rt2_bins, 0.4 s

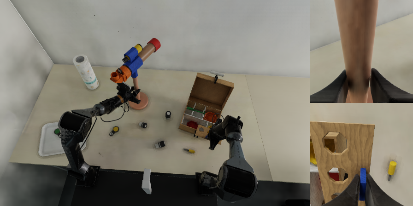R 212 -314 124, 6 14 -99, -94 34 -1, 7. L 468 99 146, 76 -53 -38, -57 -82 1, 26. Camera -97 -41 1021, 48 2 -88, 6 -100 1

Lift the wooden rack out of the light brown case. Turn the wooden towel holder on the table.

0 97 112 115 127 129 128 255 127 127 128 128 128 155 255
